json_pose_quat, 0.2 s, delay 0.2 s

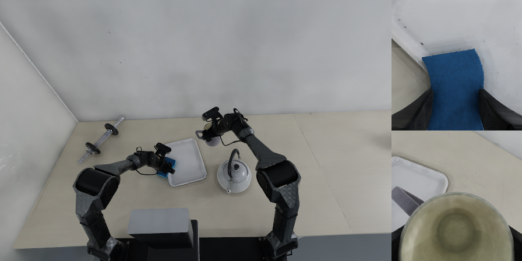R 466 -102 182, 43 29 -86, 57 -82 0, 88. L 369 139 32, 30 -21 -93, -55 -84 1, 50. Camera -83 -31 887, 62 1 -78, -2 -100 -3
{"right": {"position": [0.466, -0.102, 0.182], "rotation": [0.078, -0.920, -0.285, -0.257], "gripper": 0.088}, "left": {"position": [0.369, 0.139, 0.032], "rotation": [0.058, 0.941, -0.281, 0.179], "gripper": 0.050}}

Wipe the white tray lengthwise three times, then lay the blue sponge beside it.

{"right": {"position": [0.465, -0.102, 0.182], "gripper": 0.046}, "left": {"position": [0.367, 0.137, 0.041], "rotation": [0.057, 0.940, -0.289, 0.173], "gripper": 0.048}}
